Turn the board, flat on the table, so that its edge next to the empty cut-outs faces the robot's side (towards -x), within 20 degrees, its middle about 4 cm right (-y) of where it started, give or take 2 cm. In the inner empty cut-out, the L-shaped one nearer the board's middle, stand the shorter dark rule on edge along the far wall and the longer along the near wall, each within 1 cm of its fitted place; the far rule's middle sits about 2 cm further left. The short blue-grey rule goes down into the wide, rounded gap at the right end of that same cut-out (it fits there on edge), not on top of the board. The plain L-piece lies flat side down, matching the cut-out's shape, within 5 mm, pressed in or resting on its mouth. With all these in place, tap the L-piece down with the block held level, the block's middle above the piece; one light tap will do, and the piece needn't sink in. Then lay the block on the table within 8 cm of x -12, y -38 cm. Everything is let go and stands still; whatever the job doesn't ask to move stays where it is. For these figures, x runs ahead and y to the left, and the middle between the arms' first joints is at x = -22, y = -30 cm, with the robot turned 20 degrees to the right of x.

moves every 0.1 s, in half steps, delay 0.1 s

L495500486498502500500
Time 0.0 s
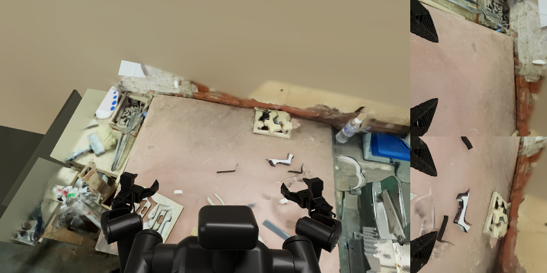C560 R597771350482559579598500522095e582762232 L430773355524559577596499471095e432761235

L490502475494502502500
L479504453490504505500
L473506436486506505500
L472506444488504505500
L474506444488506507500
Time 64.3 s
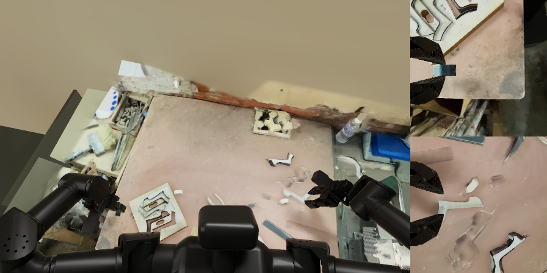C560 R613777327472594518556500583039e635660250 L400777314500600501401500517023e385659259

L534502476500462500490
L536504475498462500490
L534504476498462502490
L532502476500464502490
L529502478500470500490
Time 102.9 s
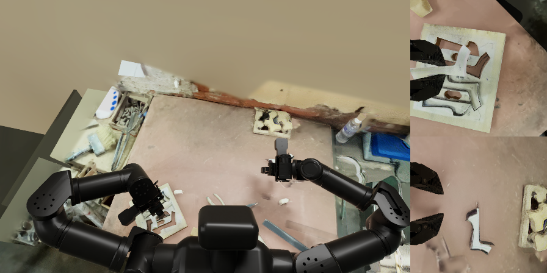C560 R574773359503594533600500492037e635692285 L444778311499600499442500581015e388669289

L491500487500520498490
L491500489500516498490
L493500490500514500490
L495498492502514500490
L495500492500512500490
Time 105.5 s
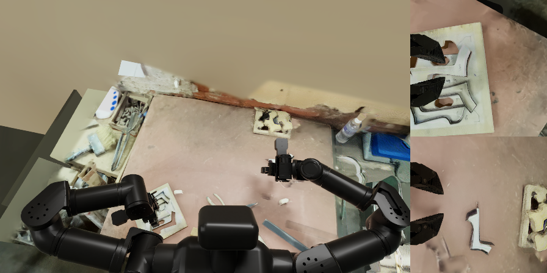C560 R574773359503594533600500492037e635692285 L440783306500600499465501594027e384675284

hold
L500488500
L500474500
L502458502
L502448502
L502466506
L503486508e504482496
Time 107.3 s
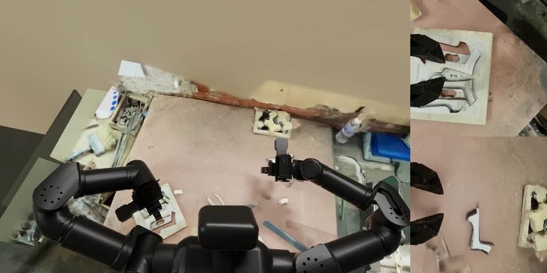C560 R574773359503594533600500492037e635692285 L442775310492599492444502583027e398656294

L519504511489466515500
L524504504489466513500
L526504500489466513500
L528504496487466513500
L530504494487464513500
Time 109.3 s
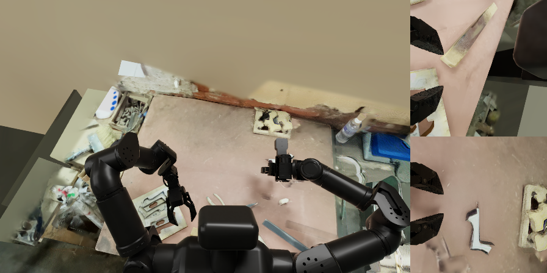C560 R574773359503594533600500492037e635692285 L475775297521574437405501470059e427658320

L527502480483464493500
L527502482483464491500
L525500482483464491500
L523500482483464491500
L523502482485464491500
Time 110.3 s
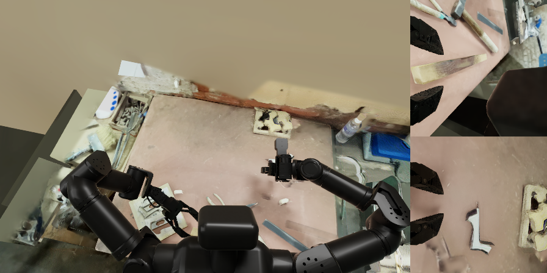C560 R575773359503594533600500492038e635692285 L489775290570551450441501419059e404672312

L511500489493482492500
L510500493496482494500
L507500491496484494500
L507500491496486494500
L508502493496486494500e472524476
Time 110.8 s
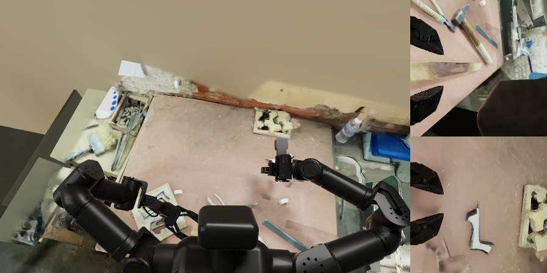C560 R575773359503594533600500492038e635692285 L492775288580544460455501411059e398677307

L508502493496486494500e474524474
L504500496498490496500
hold
hold
hold
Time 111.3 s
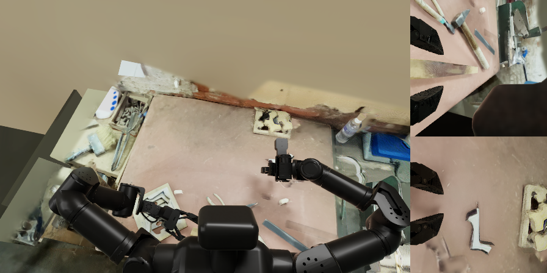C560 R575773359503594533600500492038e635692285 L493775287584541465461500408059e394680304

hold
L514504495
L527508490
L548508477
L562512470498504500500
L548506473
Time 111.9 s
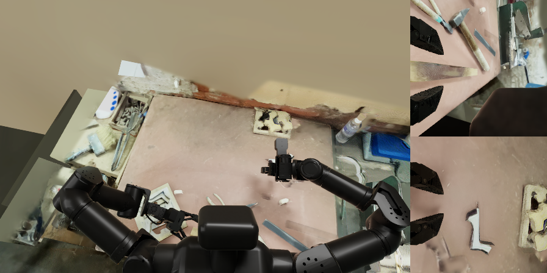C560 R575773359503594533600500492038e635692285 L499777286584542466462501407059e396683306

L540512477e516532521
L545520479e518538521
L535524480
L519526485
L510534493
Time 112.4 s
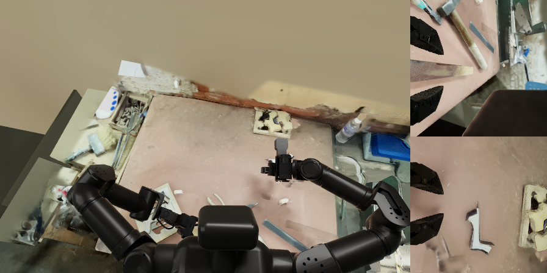C560 R575773359503594533600500492038e635692285 L509781281584541464461500408059e400691312

L508534495
L506528494
L504520496
L502510498500500500460
L502504500500500500460
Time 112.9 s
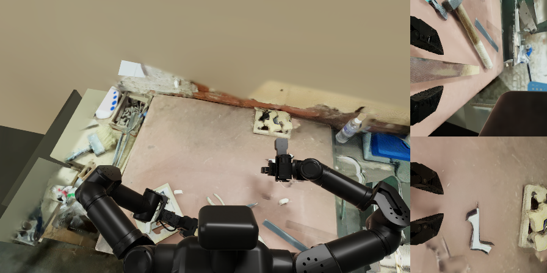C560 R575773359503594533600500492038e635692285 L511787280584541464461500408056e403697315

L500502500500500500460
L500502498500502500463
L500502500500500500463
L500502500500500500463
L500488500
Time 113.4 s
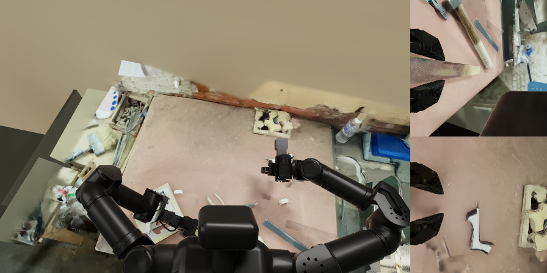C560 R575773359503594533600500492038e635692285 L511787280584541464461500408037e403696315

L500476500
L500450500
L502432500
L502438502e472460470
L502454502e476474474
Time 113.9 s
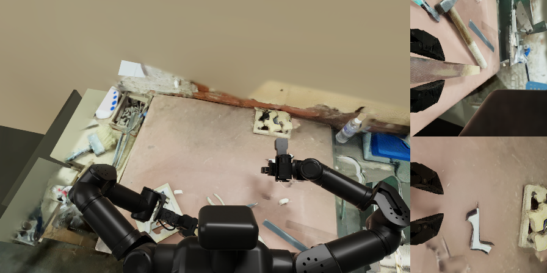C560 R575773359503594533600500492038e635692285 L511780280584541464461499408037e401690313

L504474502
L504488500
L502496500
L502496498
L502496498
L502496500
L500496500
L500496498
hold
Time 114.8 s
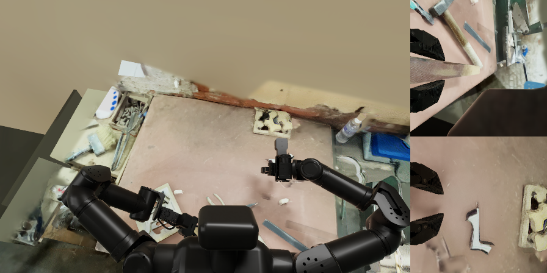C560 R575773359503594533600500492038e635692285 L511775280584541464461500408037e398687310

hold
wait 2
L486498505500504500490
L471498510500506500490
L450502526502508500490
L434502531502512500490
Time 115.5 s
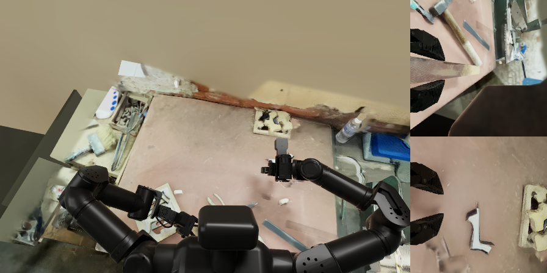C560 R575773359503594533600500492038e635692285 L507773280583540461457500410037e397685308

L436506533502510502490
L438506532502510502490
L434502531502514502490e482496477
L430502535502514502490e484500477
L458502527
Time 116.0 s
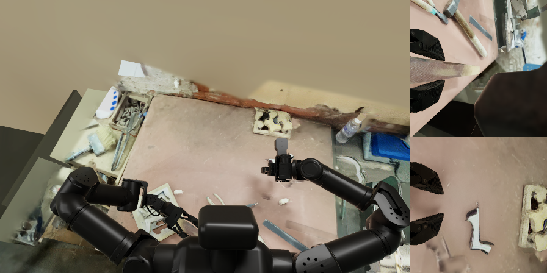C560 R575773359503594533600500492038e635692285 L490773286577540450446500416037e393683303

L456504525500506502490
L439500522500514500490
L428504533502514502490
L456504523500508502490
L455504521500510502490
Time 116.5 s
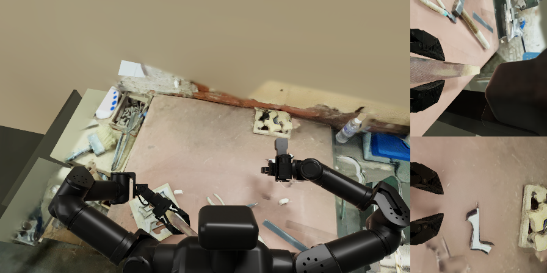C560 R575773359503594533600500492038e635692285 L477773292572540443438501422037e392683302

L441502520500516500490
L430504531502516502490e502516506
L457506521500510502490e500512502
L460504523500508502490
L441500522500514500490
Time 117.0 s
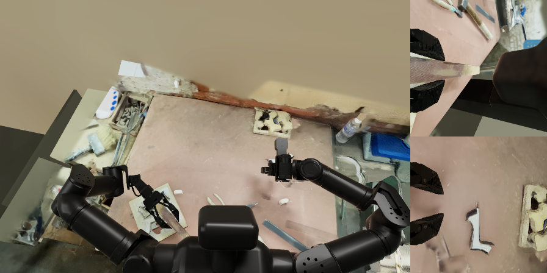C560 R575773359503594533600500492038e635692285 L464772296564540435429500430037e393685304

L430504529500516502490
L457506519500510502490
L463506517500510502490
L459500515500512500490
L459504517500510502490
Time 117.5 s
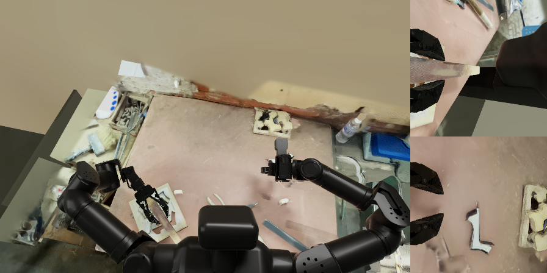C560 R575773359503594533600500492038e635692285 L451772301557540428421501439037e395688307

L469504514500508502490e498518498
L475504512500506502490e494518494
L485502511500502500490
L484502507500504500490
L486502507
